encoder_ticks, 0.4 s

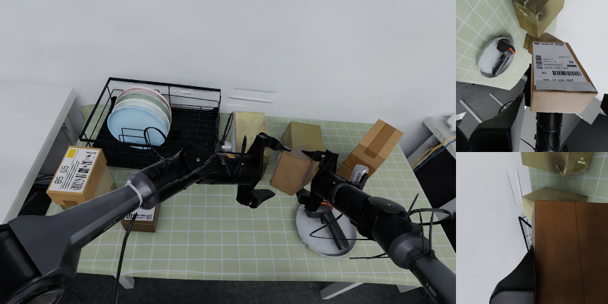R joints -11 71 -31 90 24 7, 339 -276 234, 84 23 -50, -55 25 -80, 82. L joints -47 111 -91 -63 26 -48, 306 -189 286, 22 -87 -44, 55 -26 79, 99. Camera 0 4 765, 60 -16 -79, -12 -99 11
1926,2851,1696,3076,2317,2130,82,1511,3306,1015,1332,2346,1502,99

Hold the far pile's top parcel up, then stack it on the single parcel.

1926,2851,1696,3076,2317,2130,42,1492,3349,970,1359,2323,1475,100
